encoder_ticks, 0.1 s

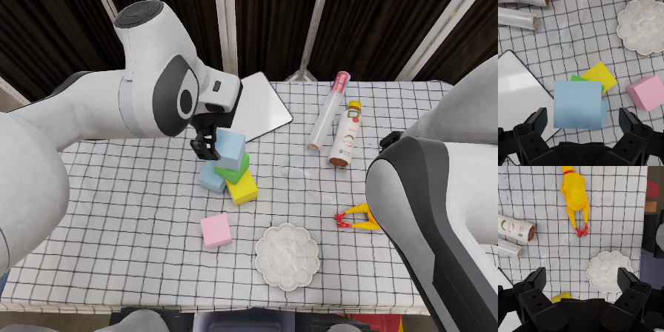R joints 1 -40 1 -153 1 113 45, 334 -239 315, 1 1 -100, -100 -1 -1, 85. L joints -13 -9 -3 -138 -20 129 52, 448 79 246, -4 -26 -97, -98 17 -1, 85. Camera 147 3 839, 37 2 -93, 7 -100 1
2057,1588,2054,311,2059,3329,2565,85,1901,1945,2018,483,1825,3511,2641,85

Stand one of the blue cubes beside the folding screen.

2057,1588,2054,311,2059,3329,2565,85,1897,1968,2019,497,1804,3517,2656,85
